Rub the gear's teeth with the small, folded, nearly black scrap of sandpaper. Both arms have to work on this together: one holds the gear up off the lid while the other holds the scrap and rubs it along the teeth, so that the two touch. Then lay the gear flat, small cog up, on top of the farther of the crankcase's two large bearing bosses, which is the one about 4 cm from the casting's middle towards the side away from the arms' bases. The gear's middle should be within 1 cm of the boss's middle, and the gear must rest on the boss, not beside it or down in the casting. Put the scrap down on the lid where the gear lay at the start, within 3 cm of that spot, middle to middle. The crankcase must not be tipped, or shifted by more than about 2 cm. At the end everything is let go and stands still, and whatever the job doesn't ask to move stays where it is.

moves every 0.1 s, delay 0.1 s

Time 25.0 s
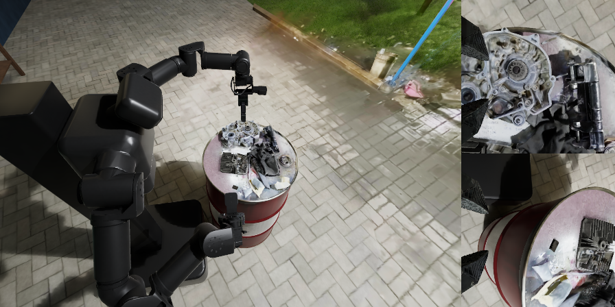C551 R501736342497582557600499506052e433676258 L520722484507600494498494400053e451632485

L497498499e499493501
L499499502
hold
hold
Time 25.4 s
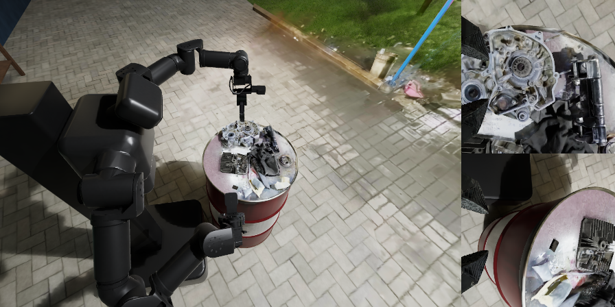C551 R501736342497582557600499506052e433676258 L519721483507600494498494400053e449630486

hold
hold
hold
hold
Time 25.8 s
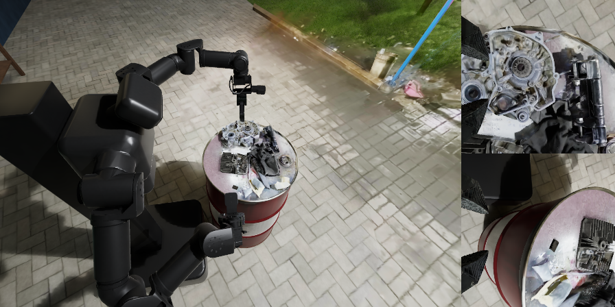C551 R501736342497582557600499506052e433676258 L519721483507600494498494400053e449630486

hold
hold
hold
hold
